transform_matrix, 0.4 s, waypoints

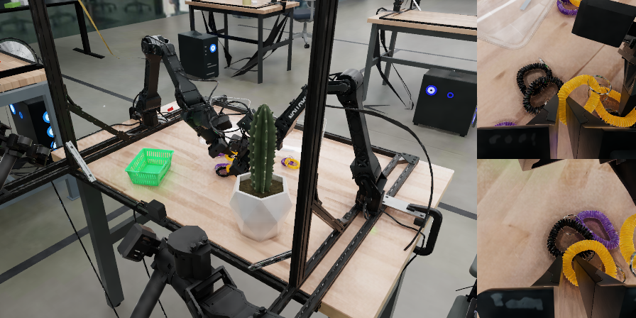R -79 -26 16, -23 62 -75, 94 35 1, 12. L -18 32 46, 47 -47 -75, -72 -69 -2, 5. Camera -941 -711 695, 69 53 -50, 61 -80 0
right matrix: -0.273 0.935 -0.225 -0.079 0.699 0.354 0.621 -0.026 0.661 0.012 -0.750 0.016; gripper: 0.012
left matrix: 0.509 -0.724 0.465 -0.018 -0.549 -0.689 -0.472 0.032 0.663 -0.015 -0.749 0.046; gripper: 0.005

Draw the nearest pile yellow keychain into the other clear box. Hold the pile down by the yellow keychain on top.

right matrix: -0.273 0.936 -0.225 -0.079 0.700 0.353 0.621 -0.027 0.660 0.012 -0.751 0.016; gripper: 0.007
left matrix: 0.511 -0.722 0.466 -0.022 -0.547 -0.691 -0.472 0.036 0.663 -0.013 -0.748 0.053; gripper: 0.000
